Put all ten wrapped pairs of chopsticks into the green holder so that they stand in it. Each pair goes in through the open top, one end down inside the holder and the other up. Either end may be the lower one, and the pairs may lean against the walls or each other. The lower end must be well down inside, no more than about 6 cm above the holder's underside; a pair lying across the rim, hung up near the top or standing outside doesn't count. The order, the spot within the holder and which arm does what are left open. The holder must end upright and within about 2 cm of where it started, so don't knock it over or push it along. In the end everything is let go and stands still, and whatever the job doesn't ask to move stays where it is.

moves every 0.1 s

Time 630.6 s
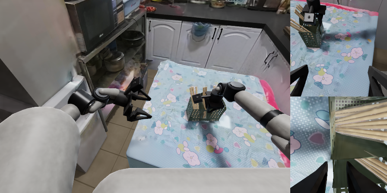C546 R585649374500600506501494600027e595571283 L504605342589545500500500400089e419576261

R499507498501499500500
R499506498501499500495
R499504497500500500495
R499502498499500500490
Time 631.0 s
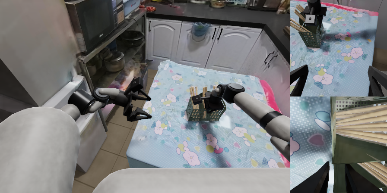C546 R584650373500600507500493600021e594572283 L504605342589545500500500400089e419576261

R500502498499500500490
R500501498500500500491
R499501499500500500493
R500502498499500500495
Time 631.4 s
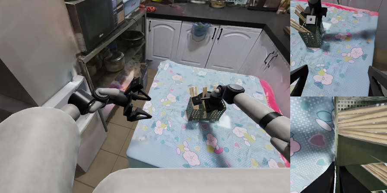C546 R585651373500600507500493600005e594572283 L504605342589545500500500400089e419576261

R500499500500500500495
R499498501
hold
hold
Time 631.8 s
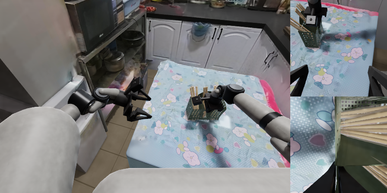C546 R585651373500600507500493600003e594572283 L504605342589545500500500400089e419576261

hold
R500499500500500500505
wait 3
R501498499499499500500
R501496498499498500500
R503496495498494500500
R504496492497491500500
R508497490496491500500
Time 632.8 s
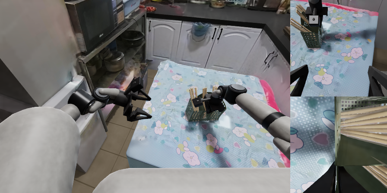C546 R585651371499600504491496600003e596571282 L504605342589545500500500400089e419576261

R508497491496491500500
R506497494497493500500
R506497495499494500500
R506497495500494500500
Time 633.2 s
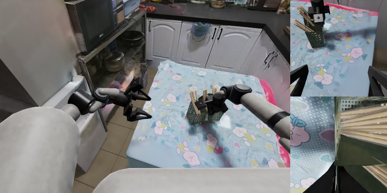C546 R587651368500600500480499598003e597570282 L504605342589545500500500400089e419576261

R506498495500494500500
R503499496500495500500
R500500497500496501500
R500501498
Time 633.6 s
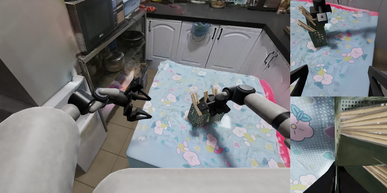C546 R588651366500600500474500597003e599569281 L504605342589545500500500400089e419576261

hold
R500500499500500500520
R500500500500500500520
R500500499500500500513
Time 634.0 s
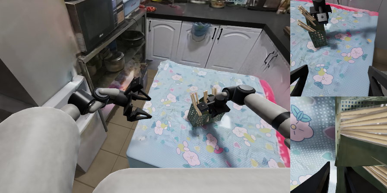C546 R588651366500600501474499596021e599569281 L504605342589545500500500400089e419576261

hold
hold
hold
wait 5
R500491500
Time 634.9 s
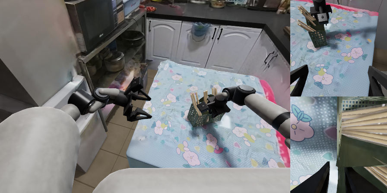C546 R588651366500600500474499596021e599568280 L504605342589545500500500400089e419576261

R500483500
R501473500
R502469499
R506467495
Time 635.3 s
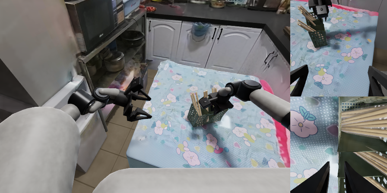C546 R588642365499600501474499596021e604564278 L504605342589545500500500400089e419576261

R508469490
R516477483
R523483480
R528492477
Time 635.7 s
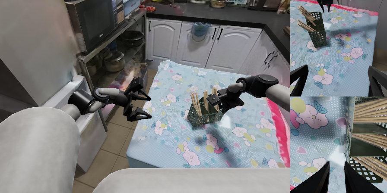C546 R594633359499600501474499596021e611557273 L504605342589545500500500400089e419576261

R527494479e515476485
R517496488e509483492
R514496490
R511494491
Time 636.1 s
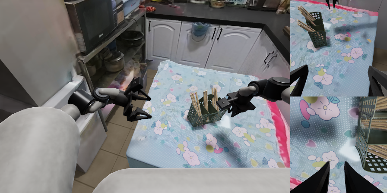C546 R601632354499600500474499597021e615551268 L504605342589545500500500400089e419576261

R512494490
R512497492
R508498494
R505497495
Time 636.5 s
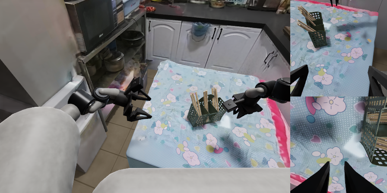C546 R605631351500600500475500597021e616547266 L504605342589545500500500400089e419576261

R505497495
R505497496
R505497496
R505497496
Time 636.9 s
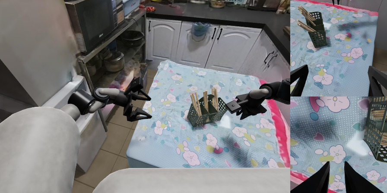C546 R608630348500600500475500597021e617545265 L504605342589545500500500400089e419576261

R503497498
hold
R499499501
R499499500
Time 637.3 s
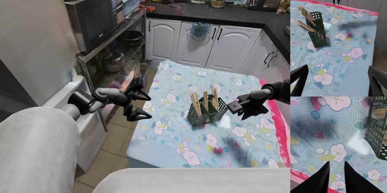C546 R609630348500600500475500597021e618544264 L504605342589545500500500400089e419576261

hold
hold
hold
hold
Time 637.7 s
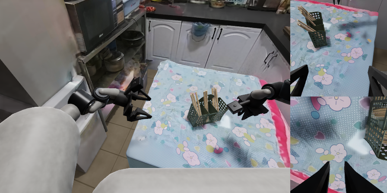C546 R609630348500600501474499597021e618544264 L504605342589545500500500400089e419576261

hold
hold
hold
hold
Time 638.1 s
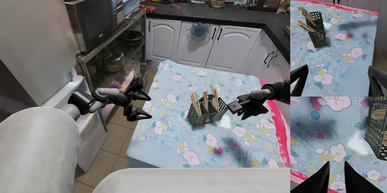C546 R609630348500600501474499597021e618544264 L504605342589545500500500400089e419576261

hold
hold
hold
hold
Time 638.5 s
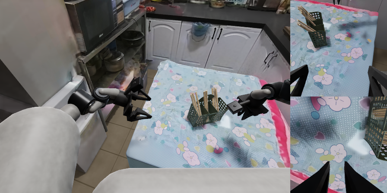C546 R609630348500600501474499597021e618544264 L504605342589545500500500400089e419576261

done
